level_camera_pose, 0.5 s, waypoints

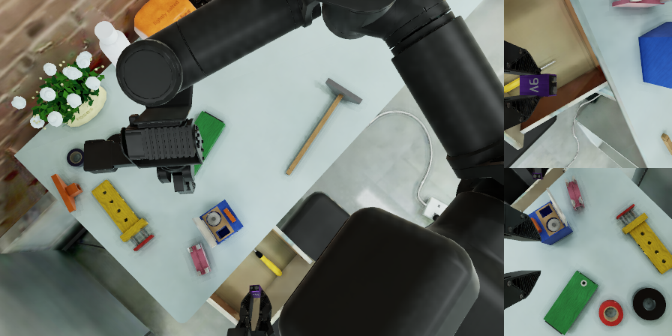R -125 753 121, -1 100 -4, -7 4 100, 37. L 13 1038 -158, 9 69 72, 97 -24 10, 26. Camera 998, 0 99 17, 100 0 0
R469688280499600496493504600037 L503760211509569572597476510026

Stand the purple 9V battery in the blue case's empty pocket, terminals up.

L509721225527541587594470485000
